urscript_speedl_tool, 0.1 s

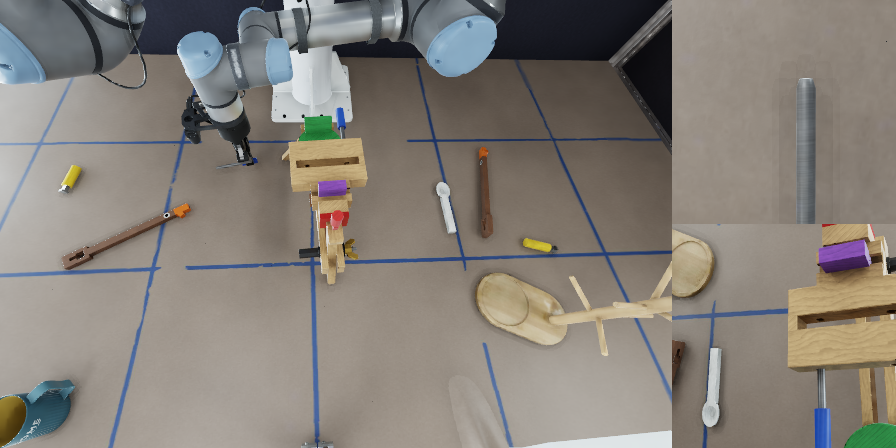R -27 200 426, 40 91 -14, -92 39 -7, 27. L -211 645 486, 5 100 1, -25 0 97, 15. Camera 703, 4 91 41, 100 -5 0

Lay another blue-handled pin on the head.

speedl(in_tool([0.031, 0.258, -0.084, 0.00, 0.00, 0.00]), a=5) # right
rq_move(177) # right
speedl(in_tool([0.000, 0.000, 0.000, 0.00, 0.00, 0.00]), a=5) # left
rq_move(255) # left
